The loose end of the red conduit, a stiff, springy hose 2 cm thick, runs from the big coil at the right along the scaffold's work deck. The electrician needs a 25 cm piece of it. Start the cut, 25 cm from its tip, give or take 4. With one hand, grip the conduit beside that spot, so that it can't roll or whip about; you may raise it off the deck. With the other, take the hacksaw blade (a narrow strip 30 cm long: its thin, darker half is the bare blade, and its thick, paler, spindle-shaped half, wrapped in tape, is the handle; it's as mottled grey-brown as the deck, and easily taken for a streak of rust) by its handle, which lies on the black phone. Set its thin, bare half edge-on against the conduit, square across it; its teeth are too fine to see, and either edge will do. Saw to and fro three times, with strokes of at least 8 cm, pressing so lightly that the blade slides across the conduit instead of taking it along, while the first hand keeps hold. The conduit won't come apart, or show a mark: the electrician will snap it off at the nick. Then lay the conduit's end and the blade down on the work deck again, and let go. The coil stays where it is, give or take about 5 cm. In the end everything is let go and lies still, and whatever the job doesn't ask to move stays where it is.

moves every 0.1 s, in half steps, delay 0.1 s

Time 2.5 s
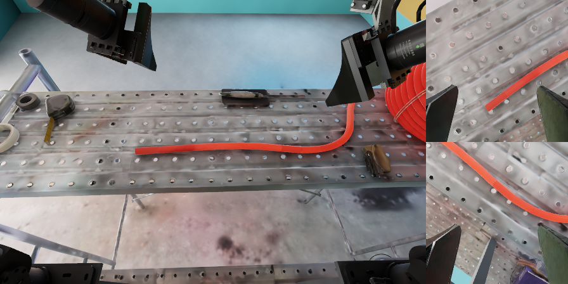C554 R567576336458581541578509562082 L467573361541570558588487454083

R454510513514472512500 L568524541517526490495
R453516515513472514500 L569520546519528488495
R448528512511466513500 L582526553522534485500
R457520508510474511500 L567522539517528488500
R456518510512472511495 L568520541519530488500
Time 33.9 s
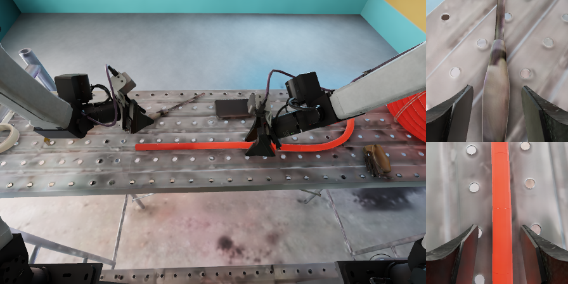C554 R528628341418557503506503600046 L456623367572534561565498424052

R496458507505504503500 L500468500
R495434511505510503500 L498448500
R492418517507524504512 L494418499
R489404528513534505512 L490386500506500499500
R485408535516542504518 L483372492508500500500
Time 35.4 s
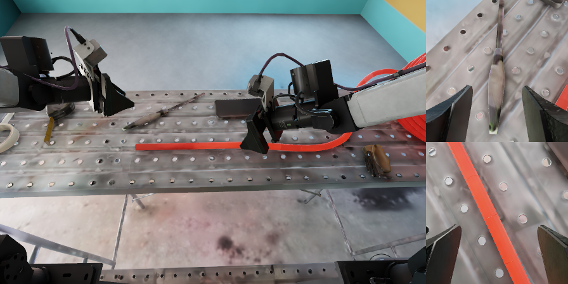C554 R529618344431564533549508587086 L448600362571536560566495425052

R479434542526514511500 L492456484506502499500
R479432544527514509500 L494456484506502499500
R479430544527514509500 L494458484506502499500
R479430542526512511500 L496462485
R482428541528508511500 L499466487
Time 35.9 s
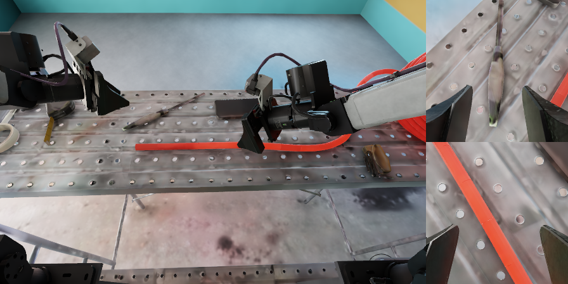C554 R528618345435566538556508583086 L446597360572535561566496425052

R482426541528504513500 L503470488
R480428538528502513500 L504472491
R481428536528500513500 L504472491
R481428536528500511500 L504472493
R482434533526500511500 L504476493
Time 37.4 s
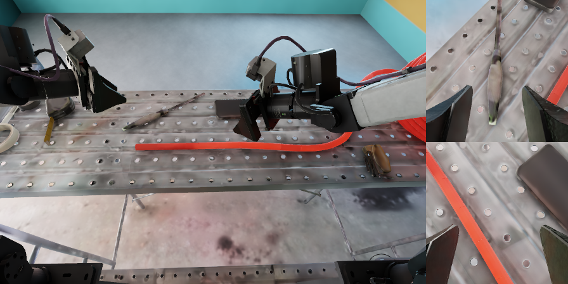C554 R525609351432556547558501582086 L446593359572533561565498424052

R502506499
R502506499
R502504499
R500504498
R494514509498512500500
R487522518498524500500
R481534526498536500500
R481542535498546501500
R489544538500554502500
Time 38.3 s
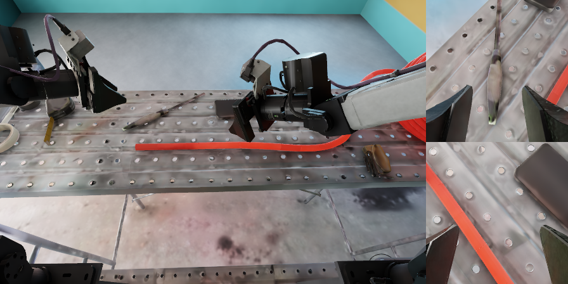C554 R523612352439558554566499575086 L446593359572534561565498424052

R494540542501558504500
R497536545503560505500
R501536546503562505500
R506536543503562505500
R511538538503562505500
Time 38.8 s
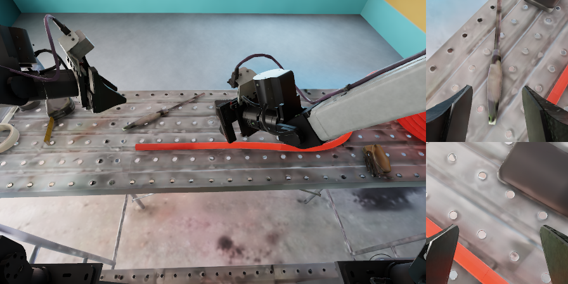C554 R520620357459559570585498552086 L446593359572534561565498424052

R514538534503562505500
R519540531503562505500
R521538530503562505500
R526538527501562502500
R531538526500556500500
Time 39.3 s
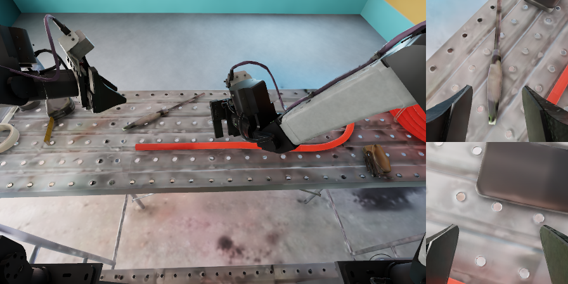C554 R520624363482556581597499522086 L446593359572534561565498424052

R537542524497548497500
R544542529495536497500
R549542535493524494500
R548538541493516494500
R554536548493512494500
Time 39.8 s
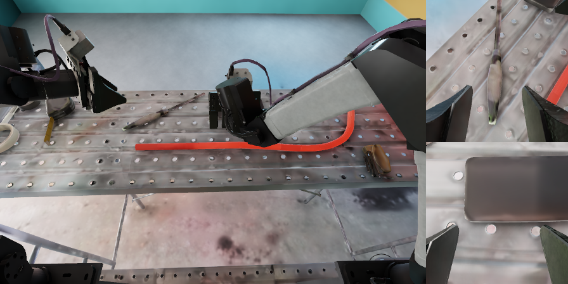C554 R522625370495554584600501506086 L446593359572534561565498424052

R550536549492508492500
R541538543492504492500
R532542537490498491500
R529544532488496491500
R527544525488496491500
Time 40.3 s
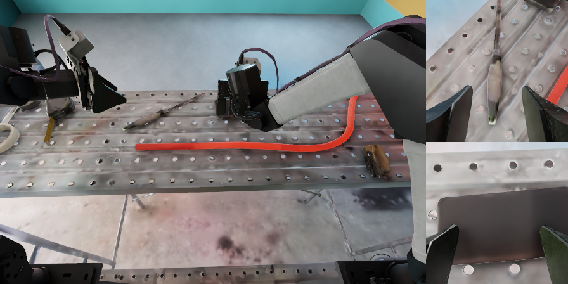C554 R528624381499552585600501500086 L446593359572534561565498424052

R524544520487496493500
R520544509487496493500
R518546500487496493500
R514530485489496493500
R511514474489498493500
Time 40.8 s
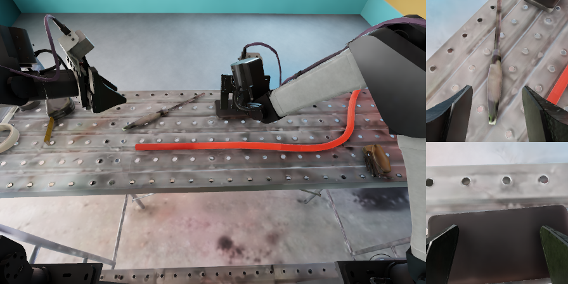C554 R530624385499553585600501501086 L446593359572534561565498424052

R511484462489498493500
R512454451491498494500
R513418446493498496500
R509396445
R513406446
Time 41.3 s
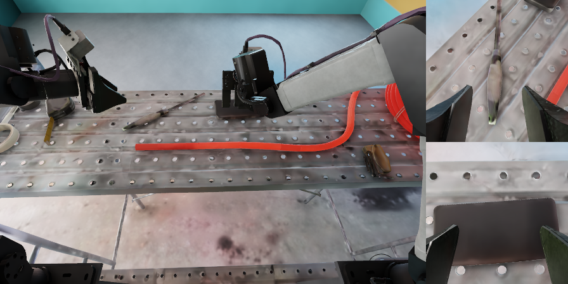C554 R530612381498554584600500502086 L446593359572534561565498424052

R522430444491502494500
R526478453488504491500
R526512463488506491500
R526530471488506491500
R522528477491506494500
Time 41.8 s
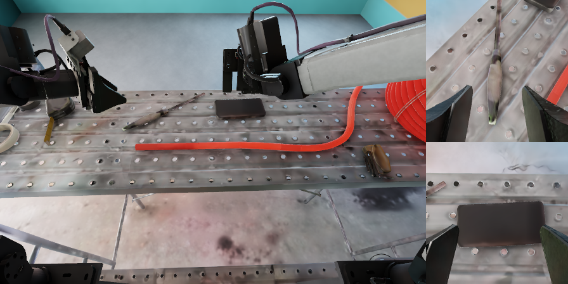C554 R530600377497554584600500504086 L446593359572534561565498424052

R521524480493506494500
R519522482493506496500
R516514485495506497500
R508504492
R505498495
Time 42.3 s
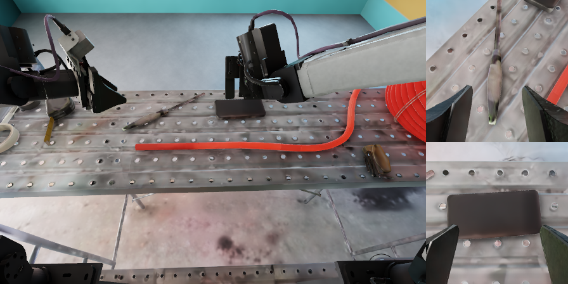C554 R532604374500557582600497502086 L446593359572534561565498424052

R500494498
R500492500
R500494502
hold
hold
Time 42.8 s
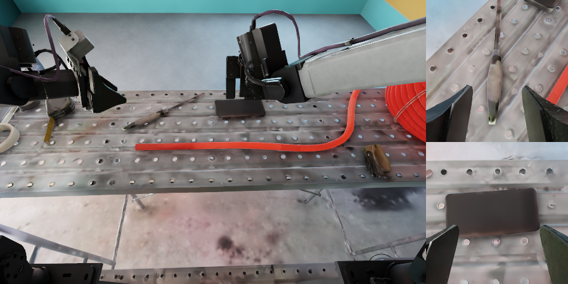C554 R532603374501557582600498501086 L446593359572534561565498424052

hold
R484522490
R471542476
R462568470
R460588472
R471588485
R483594494
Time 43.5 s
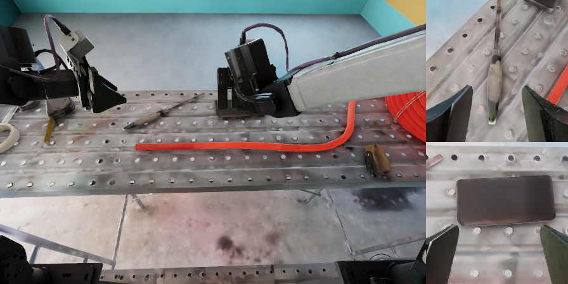C554 R526611367499557582600497503086 L446593359572534561565498424052

R489584502
R490574506
R491570504
R491560502
R493556502
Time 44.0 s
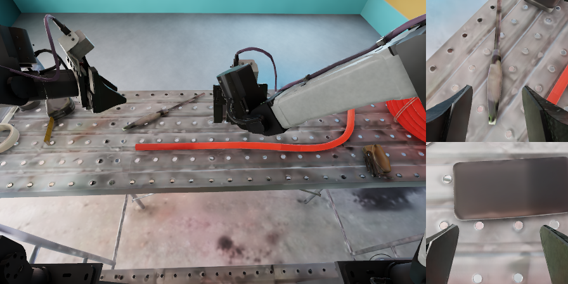C554 R525620367500557582600498502086 L446593359572534561565498424052

R497552503
R500554502
R502556500
R502556500
R504556501
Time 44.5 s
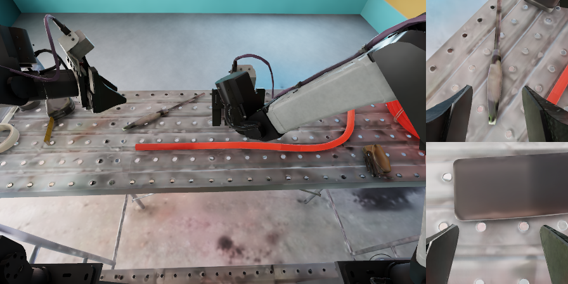C554 R524623367500556583600498501086 L446593359572534561565498424052

R504552501
R504546501
R504542501
R504540499
R504540499
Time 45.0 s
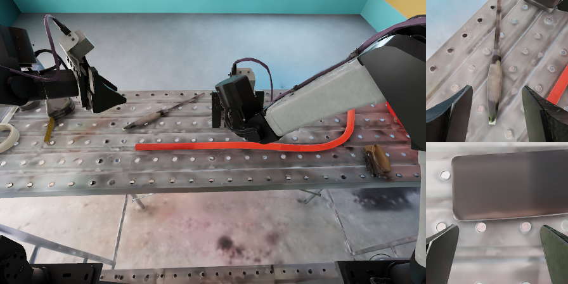C554 R524625368499556583600499501086 L446593359572534561565498424052

R504542499
R505536497
R504522499
R501504502
R502504500
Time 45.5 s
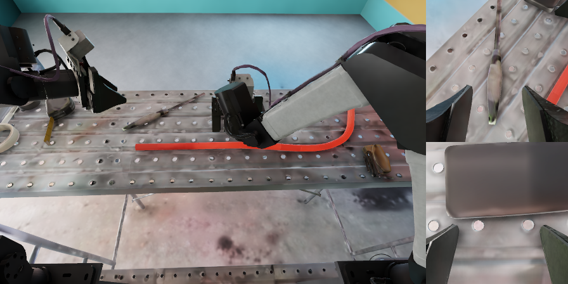C554 R524629367500556583600498501086 L446593359572534561565498424052

R502504499
R502504499
R502504499
R502504499
R502504499
R502504499
R502504499
R502504499
R504502507
R507504514
R508502525
R510502535
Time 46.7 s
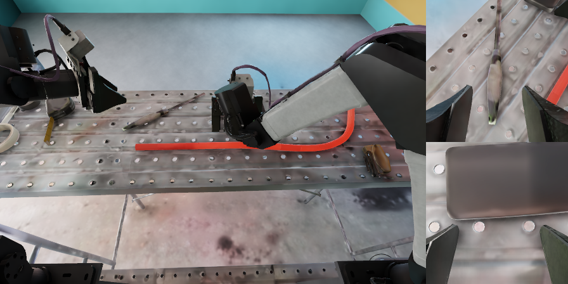C554 R524629368500556583600499501086 L446593359572534561565498424052

R514502543
R514502545497496497500
R510502544497494497500
R508502543495492497500
R503502530495490497500
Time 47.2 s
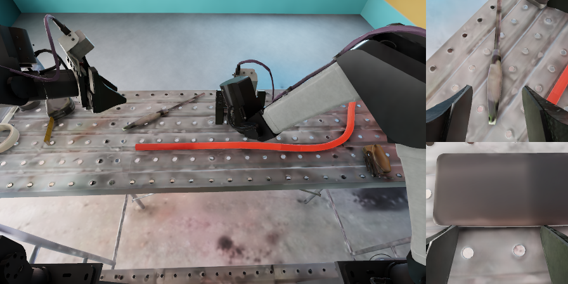C554 R527629376502554584600500498086 L446593359572534561565498424052

R502504527495490497500
R500504525495490497500
R500504527495492497500
R501504523495492497500
R502504519493492496500
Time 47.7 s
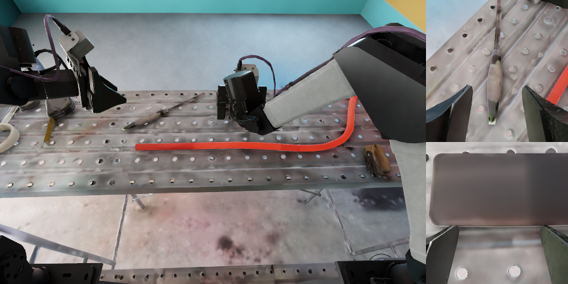C554 R528629380502554584600500498086 L446593359572534561565498424052

R502504519493492496500
R503504521493492496500
R503504521493492496500
R502504517493492496500
R499504512495492497500
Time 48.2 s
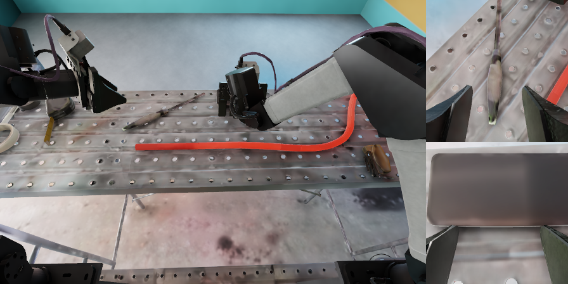C554 R529629383502554584600500498086 L446593359572534561565498424052

R499504506495492497500
R497504505495492497500
R497504505495492497500
R497504505495492497500
R497504503495492497500
R498504500494494499500
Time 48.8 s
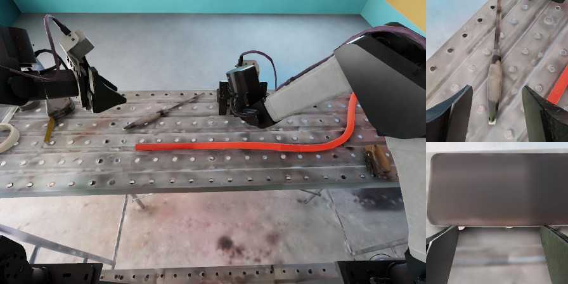C554 R529629384501555583600499500086 L446593359572534561565498424052

R499504498496496499500
R499504498
R499504496
R501504496
R501504496
R501504496
R491492485499500498479
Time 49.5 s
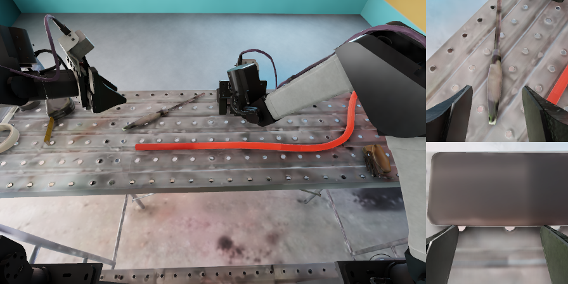C554 R529629385500556583600499501086 L446593359572534561565498424052

R483480475499500498479
R458468471499500498460
R437456470500502498468
R418452482500504500460
R412452499503506503468
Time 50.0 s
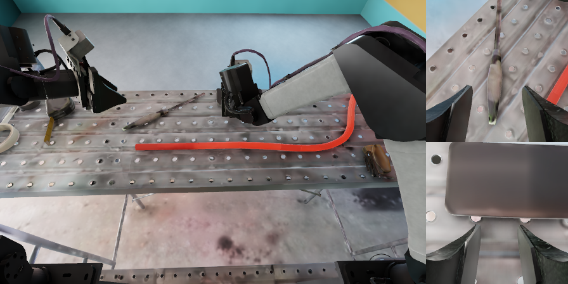C554 R521629380498560580600495506029 L446593359572534561565498424052

R440454518509512506478
R453472534509514506495
R459486541507514504500
R461484542509514506500
R473484545510514509500
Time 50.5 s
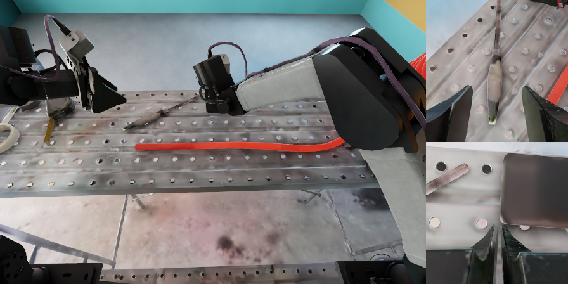C554 R509628385498561579600494507003 L446593359572534561565498424052

R481482543510512509500
R480480547512512509500
R483482543512510509500
R490480534512510509500
R497486530511510507500
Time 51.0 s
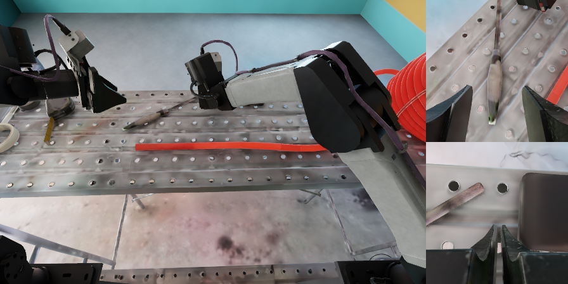C554 R505629390498560580600495506003 L446593359572534561565498424052

R502490527509510506500
R503494530509510506500
R505498528509510506500
R508502527507508506500
R507506522507508506500
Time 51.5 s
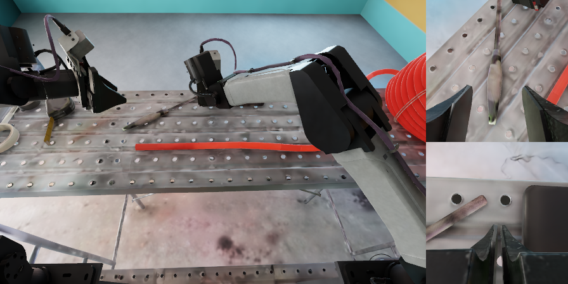C554 R504629394498559581600496505003 L446593359572534561565498424052

R508506518505508503500
R505504514505508503500
R505506512505506503500
R506506510503506503500
R506506510503506503500
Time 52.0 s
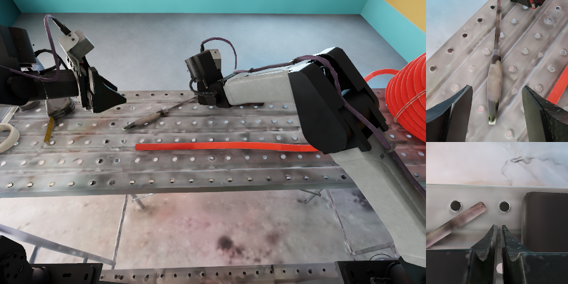C554 R504629395498558581600497505003 L446593359572534561565498424052

R506504508503506503500
R507506506503506503500
R507506504
R506506501
R506506499
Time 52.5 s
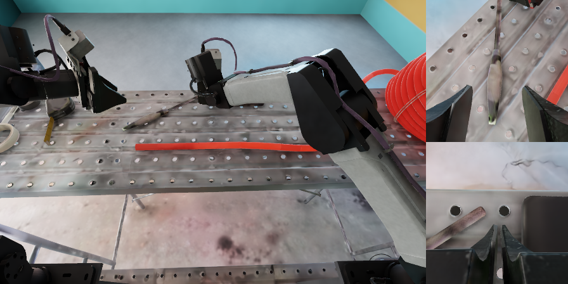C554 R504629396499556583600498503003 L446593359572534561565498424052

R507506498
R505506497
R505506497
R505506497
R505506497
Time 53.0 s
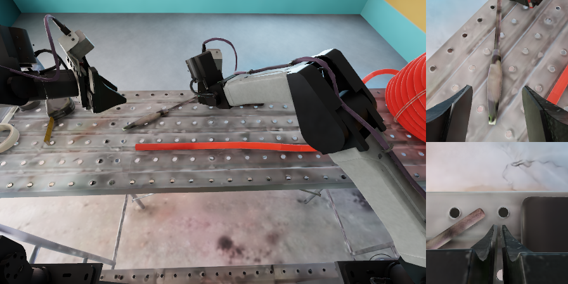C554 R504629396499556583600499502003 L446593359572534561565498424052

R503506497
R503504497
R503506497
R513506497
R525504498
R532504495
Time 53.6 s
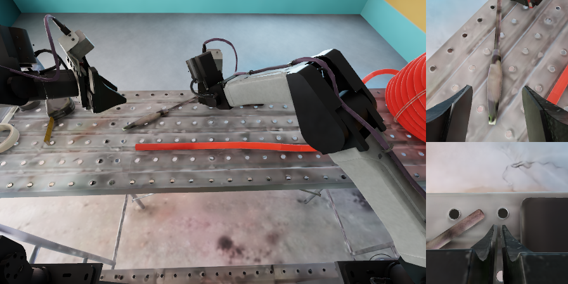C554 R505629397499554584600500501003 L446593359572534561565498424052

R534504494495498497500
R534504494493498494500
R527504492491496494500
R523504491491494494500
R525504490489494493500
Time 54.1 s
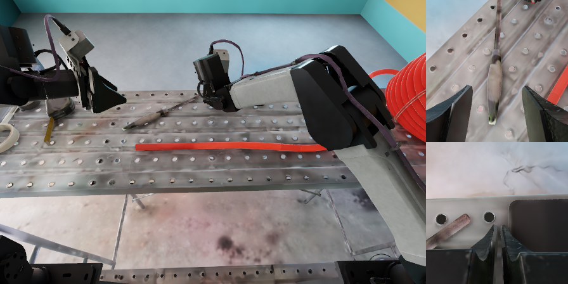C554 R509629398500552585600502499003 L446593359572534561565498424052

R529504491490494491500
R527504490490494491500
R521504489490494491500
R515504489490492491500
R513504489488492491500
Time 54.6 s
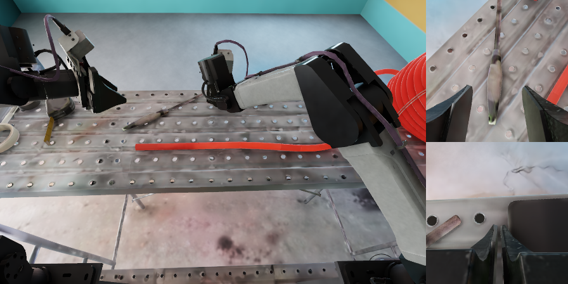C554 R511629398500552585600503498003 L446593359572534561565498424052

R511504488488492491500
R511504488488492489500
R511504488488492489500
R511504488488492489500
R511504488490494491500
R511504488492496492500
R507504489493498494500
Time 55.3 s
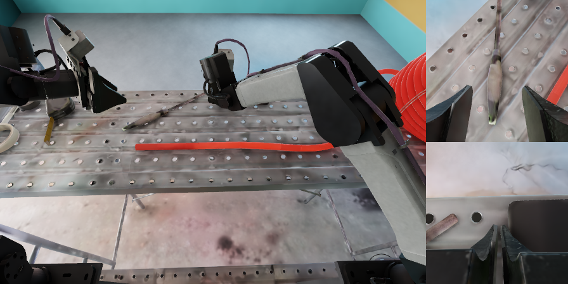C554 R513629398499554584600500501003 L446593359572534561565498424052

R500504490495498497500
R498502493
R495502495
R495502495
R495502497
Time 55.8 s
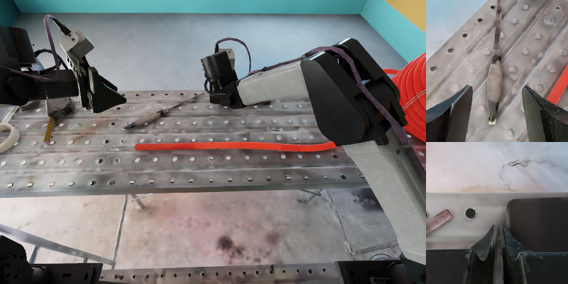C554 R514629397500556583600499501003 L446593359572534561565498424052

R495502497
R495502497
R495502497
R495502497
R495502497
R497502497
R497502497
R497502497
R497502497
R497502497
hold
R497476497
R495452497
R496414491502500500514
R496378491505500503514
R497344485511500507537
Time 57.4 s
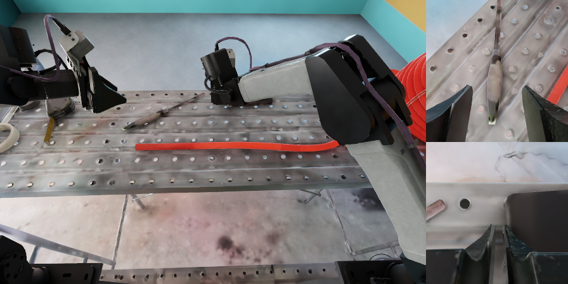C554 R517629392504564577600492502017 L446593359572534561565498424052

R485346503519502513529
R473352524528502521518
R475334527533504525500
R474352529533504525526
R471356534535504525526
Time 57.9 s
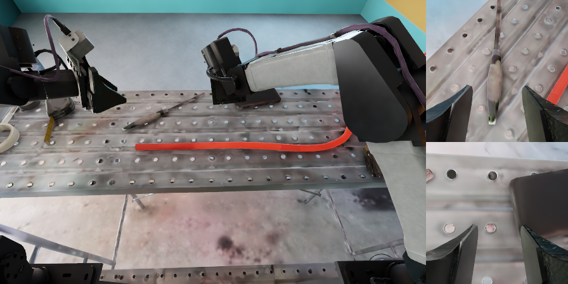C554 R521622384507569572599486504054 L446593359572534561565498424052

R460362546538504528516
R474348522537504527500
R476354521537504526500
R471354528537504527500
R459358550540504530500
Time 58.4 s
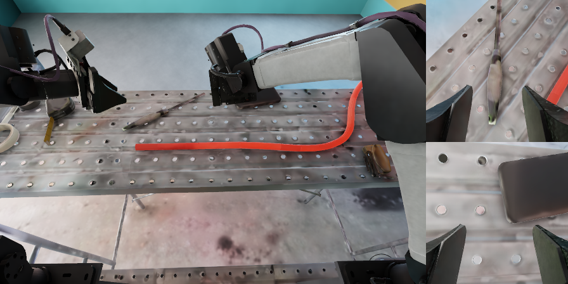C554 R523617380506570572599486505071 L446593359572534561565498424052

R475348527538504528500
R475354525538504528517
R472354530538504528517
R459360548542506531511
R465372541538506528500
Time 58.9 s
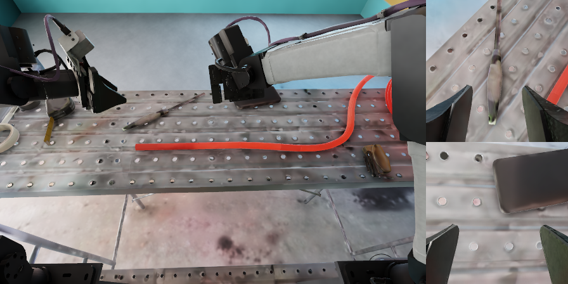C554 R525613378506569572599486505086 L446593359572534561565498424052

R472372532538506528500
R474368529538506528500
R472364530538506528500
R467364541540506528500
R468370539538506528500
